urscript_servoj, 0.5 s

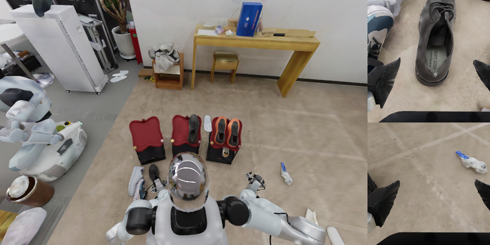R joints -119 23 36 114 77 29 53, 295 -596 329, 62 -63 -47, -71 -70 0, 93. L joints 67 -59 16 -100 -62 -2 -66, 351 225 138, 57 29 -77, 46 -89 0, 93. Camera -128 24 1557, 64 -4 -77, -7 -100 0
servoj([-2.0737, 0.4083, 0.6370, 1.9929, 1.3419, 0.5014, 0.9262]) # right
rq_move(1) # right
servoj([1.1643, -1.0249, 0.2725, -1.7507, -1.0801, -0.0312, -1.1437]) # left
rq_move(3) # left

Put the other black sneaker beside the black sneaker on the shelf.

rq_move(0) # right
servoj([1.1255, -1.0232, 0.2713, -1.6591, -1.0910, -0.0168, -1.0493]) # left
rq_move(0) # left
